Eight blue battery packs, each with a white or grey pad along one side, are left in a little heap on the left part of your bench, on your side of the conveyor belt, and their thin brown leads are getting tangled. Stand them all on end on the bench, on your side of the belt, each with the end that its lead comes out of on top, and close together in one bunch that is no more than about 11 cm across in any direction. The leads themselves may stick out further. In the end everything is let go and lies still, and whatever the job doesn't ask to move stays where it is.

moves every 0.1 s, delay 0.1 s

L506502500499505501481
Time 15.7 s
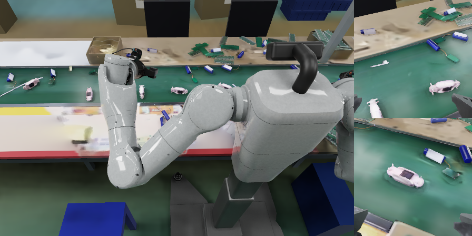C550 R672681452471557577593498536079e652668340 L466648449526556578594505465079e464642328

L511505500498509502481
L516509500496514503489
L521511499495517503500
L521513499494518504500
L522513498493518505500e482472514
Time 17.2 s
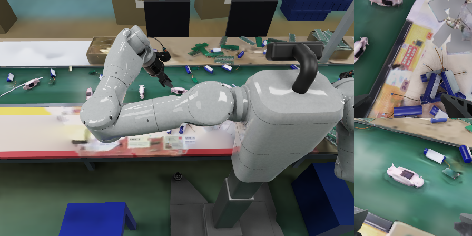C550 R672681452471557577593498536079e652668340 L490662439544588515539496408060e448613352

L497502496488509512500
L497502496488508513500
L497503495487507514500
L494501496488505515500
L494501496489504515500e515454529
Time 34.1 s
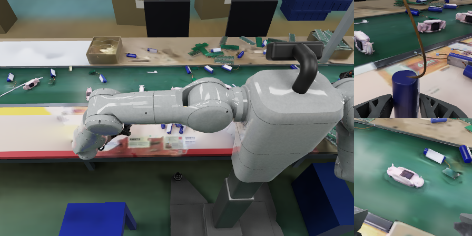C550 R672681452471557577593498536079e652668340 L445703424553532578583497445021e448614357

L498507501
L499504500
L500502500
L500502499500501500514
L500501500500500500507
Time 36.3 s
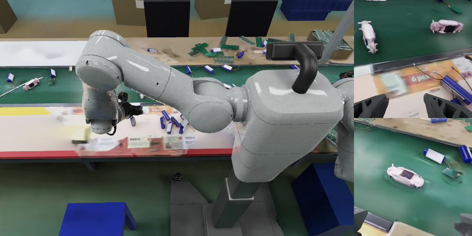C550 R672681452471557577593498536079e652668340 L455686428533560573594485469031e456573362

L526510513486491501500
L524504512491495499500
L524506511491495499500
L525512514487491501500
L525506512492495500500
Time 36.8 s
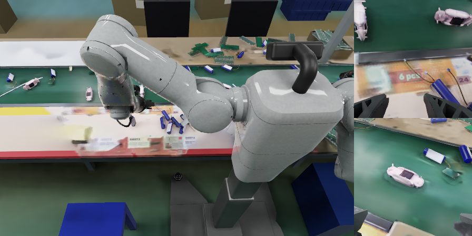C550 R672681452471557577593498536079e652668340 L464690433523574563597482487031e460567366

L523505510491495500500
L522510511485490501500
L527507514485491500500
L523506512485491500500
L516505508485491501500
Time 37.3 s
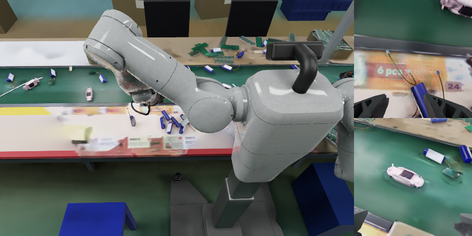C550 R672681452471557577593498536079e652668340 L475694438512588546598482508031e461567370

L511503507485491501500
L507503505485490501500e498510515
L505502505485490501500e500509519
L505502505485490501500
L503503505485490501500
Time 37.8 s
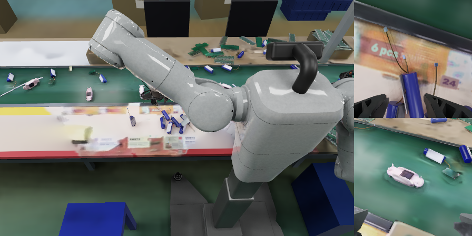C550 R672681452471557577593498536079e652668340 L480696440505598519594489532031e462571379

L502504503485491501500
L501504503486492502500
L501505503492495502500e501512514
L500506502497498501500e492515502
L503506501
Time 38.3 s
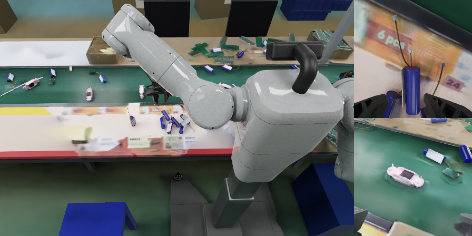C550 R672681452471557577593498536079e652668340 L480698441501600498589500546031e466574391

L502504501
L501505500
L500505501e490513496
L500505501e488515494
L502505501
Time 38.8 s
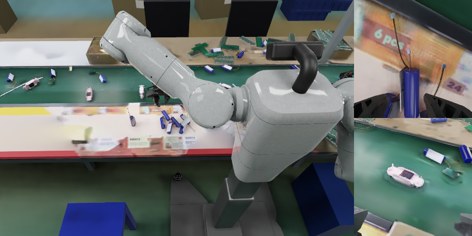C550 R672681452471557577593498536079e652668340 L481701441501600498589500546031e463578391

L501505500
L499505500
L500505500e492512496
L500505501e491514495
L501505501
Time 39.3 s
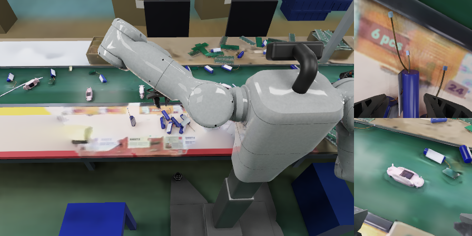C550 R672681452471557577593498536079e652668340 L481703441501600498589500546031e461582390

L500505501
L499503500
Le497505498
Le497505497
hold
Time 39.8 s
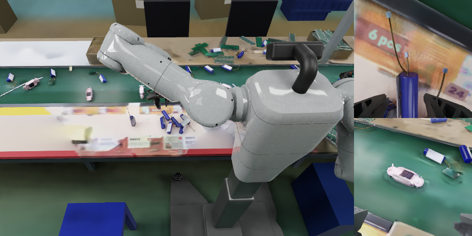C550 R672681452471557577593498536079e652668340 L481704441501600498588500547031e460585389

hold
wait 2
L501509497496500498500
L503518495492500496500
L502519496495499498500
L501516497e496515502
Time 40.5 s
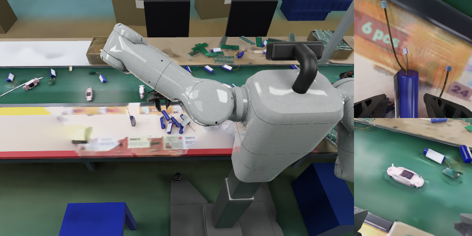C550 R672681452471557577593498536079e652668340 L482709440505600492588500547031e460587393

L502513497e494515497
L503512498
L501508499
L501504499
L501501501501500500470e497506496
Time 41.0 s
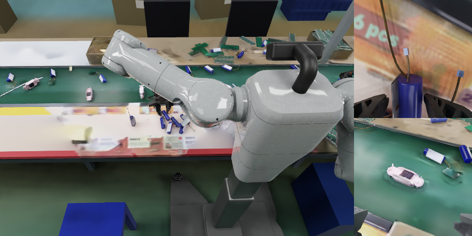C550 R672681452471557577593498536079e652668340 L482714438505599491588500547031e460592393

L501500501501500500470e496505496
L502501500500500499479
L502501500500500499479
L501500500500500500479
L501494500
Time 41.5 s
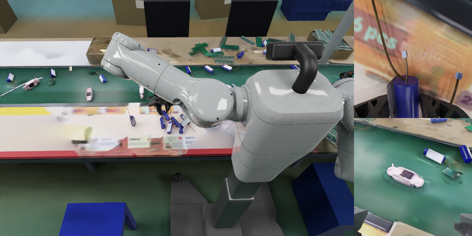C550 R672681452471557577593498536079e652668340 L482714439505600491588500547023e458593392

L501488500
L498479500502500500490
L496474498505500501490e484501468
L487479491511501504490e475516443
L480484486515501504490
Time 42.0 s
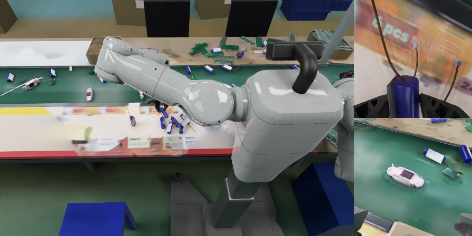C550 R672681452471557577593498536079e652668340 L479707437501600497589501546023e455595382

L489491487510500501490
L492493491512501501490
L478491487516502505490
L480492488515499503490e525564428
L475491484514498503490e527528439
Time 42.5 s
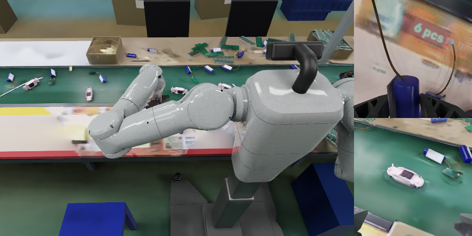C550 R672681452471557577593498536079e652668340 L470703430494598518590497543023e453627344

L472491481515501505490
L479495481511500503490
L479494483512500503490e528500457
L473492482515501506490e530488452
L479496481509500504490
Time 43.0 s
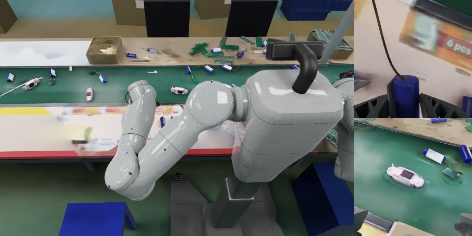C550 R672681452471557577593498536079e652668340 L458699423488589544592493539023e468636317

L484497485510500504490
L480494488516501506490e525478468
L484498484516501506490e529481469
L486500486516502507490
L493502491517502506490
